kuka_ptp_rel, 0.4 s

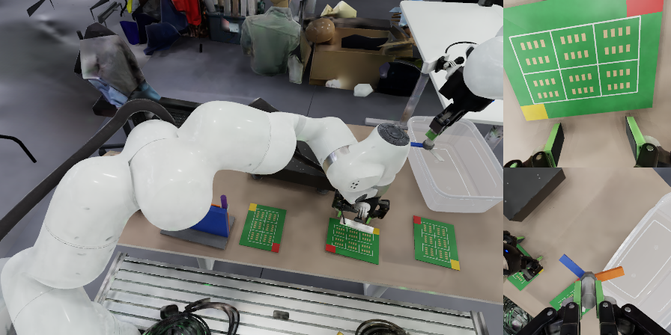R joints 29 -13 -19 -119 3 117 -35, 533 -312 260, 14 15 -98, 71 -71 0, 19. L joints -38 39 -20 -86 19 124 124, 422 -170 8, 5 0 -100, 11 99 1, 75. Camera -113 37 798, 64 11 -76, 17 -99 0

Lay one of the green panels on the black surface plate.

R: GRIP(0.2)
L: PTP_REL {A1 -0.04, A2 0.45, A3 0.02, A4 -0.11, A5 0.22, A6 0.52, A7 -0.19}
